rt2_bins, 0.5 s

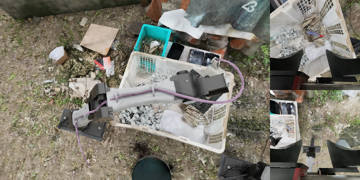R 276 -411 635, 49 1 -87, 0 -100 -1, 87. L 222 -85 438, 29 -28 -92, -49 -87 11, 82. Camera 53 6 1196, 18 19 -97, 27 -95 -13

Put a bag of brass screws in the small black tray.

0 128 128 128 128 128 128 0 112 119 98 129 130 142 12
